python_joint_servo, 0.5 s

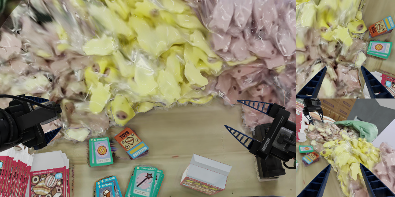R joints 7 -27 -24 -107 75 -71 -14, 368 -208 278, 58 79 -18, 76 -45 48, 64. L joints -7 45 5 -114 -117 -71 -31, 415 265 204, 51 -40 -76, -85 -37 -38, 77. Camera 137 14 906, 41 -2 -91, -4 -100 0
right.servo_j([0.115, -0.464, -0.413, -1.869, 1.311, -1.237, -0.252])
right.gripper.move(0.064)
left.servo_j([-0.121, 0.784, 0.087, -1.989, -2.040, -1.234, -0.549])
left.gripper.move(0.077)

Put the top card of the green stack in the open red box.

right.servo_j([0.036, -0.630, -0.273, -1.842, 1.225, -1.329, -0.461])
right.gripper.move(0.046)
left.servo_j([-0.253, 0.888, -0.116, -1.925, -2.013, -1.244, -0.321])
left.gripper.move(0.066)
